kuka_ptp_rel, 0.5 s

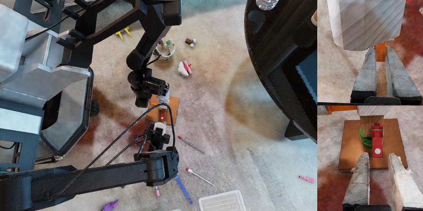R joints 12 147 -72 -67 53 -56, 306 -70 83, 20 91 -37, 97 -23 -2, 22. L joints -46 134 -71 -30 36 -13, 251 11 125, 18 -8 -98, -16 -99 5, 16. Camera 298 -308 987, 0 33 -94, 100 0 0

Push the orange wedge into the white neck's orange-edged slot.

R: GRIP(21.1)
L: PTP_REL {A1 1.10, A2 0.11, A3 -6.41, A4 5.13, A5 -0.70, A6 1.57}
L: GRIP(0.0)
